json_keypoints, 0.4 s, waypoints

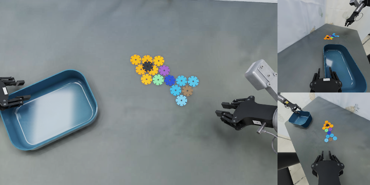R 336 -215 119, 26 59 -76, 74 -63 -23, 21. L 386 306 55, 31 -73 -61, -89 -45 8, 40. Camera 173 5 848, 26 -1 -96, 3 -100 2
{"right": {"points": [304.8, -285.5, 210.3, 321.1, -201.8, 123.5, 351.4, -227.3, 114.1]}, "left": {"points": [348.0, 393.2, 128.4, 358.7, 292.2, 57.8, 412.4, 319.3, 52.9]}}

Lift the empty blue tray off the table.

{"right": {"points": [304.6, -285.4, 210.2, 321.3, -202.0, 123.3, 350.8, -226.9, 114.1]}, "left": {"points": [348.2, 393.6, 126.9, 360.9, 293.6, 56.1, 410.2, 318.4, 51.5]}}
